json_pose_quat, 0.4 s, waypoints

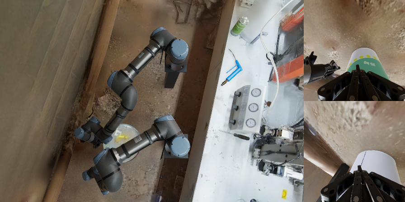R -462 -473 -437, 64 24 -73, -67 63 -39, 0. L -583 -296 -324, 33 -22 -92, 21 97 -16, 0. Camera -165 -284 1435, 0 20 -98, 100 2 0
{"right": {"position": [-0.462, -0.473, -0.437], "rotation": [0.367, -0.428, 0.825, -0.044], "gripper": 0.000}, "left": {"position": [-0.583, -0.296, -0.324], "rotation": [0.176, 0.089, 0.976, -0.096], "gripper": 0.000}}

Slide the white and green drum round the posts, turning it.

{"right": {"position": [-0.447, -0.443, -0.450]}, "left": {"position": [-0.548, -0.309, -0.351], "rotation": [0.193, 0.019, 0.977, -0.086]}}
